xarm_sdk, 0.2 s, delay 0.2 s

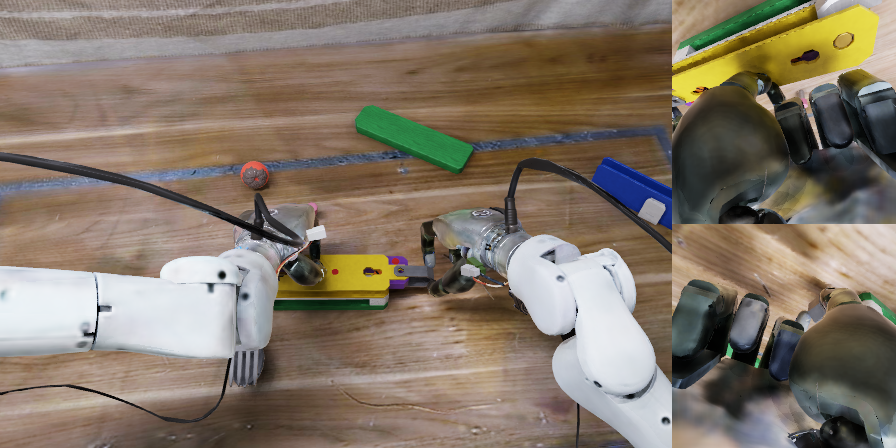R 506 -157 49, 6 26 -96, -99 16 -2, 20, tips -9 -144 243, -8 -171 243, 5 -144 145, 30 -140 147, 46 -147 132. L 542 -15 59, 4 -26 -97, 99 14 0, 0, tips -38 160 225, -40 168 225, -22 150 141, 1 149 140, 15 160 128. Camera 29 42 881, 57 -9 -82, -15 -99 0
right.set_servo_cartesian([505.9, -157.4, 49.0, -179.1, 15.3, -98.9])
right.set_gripper_position(182)
right.move_thumb(-8.5, -143.7, 243.1)
right.move_index(-8.0, -171.0, 242.7)
right.move_middle(4.7, -144.0, 145.3)
right.move_ring(29.8, -139.6, 146.7)
right.move_little(46.4, -147.1, 132.5)
left.set_servo_cartesian([542.3, -14.5, 58.7, 179.7, 15.2, 98.3])
left.set_gripper_position(0)
left.move_thumb(-38.5, 160.2, 224.9)
left.move_index(-39.7, 168.1, 225.2)
left.move_middle(-21.8, 149.8, 141.5)
left.move_ring(0.9, 149.0, 140.3)
left.move_little(15.2, 159.9, 128.1)

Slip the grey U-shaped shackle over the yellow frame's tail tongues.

right.set_servo_cartesian([503.7, -165.8, 83.3, -179.1, 15.3, -99.0])
right.set_gripper_position(206)
right.move_thumb(-8.5, -143.8, 243.1)
right.move_little(46.3, -147.3, 132.4)
left.move_thumb(-38.7, 159.8, 225.2)
left.move_index(-39.6, 167.9, 225.1)
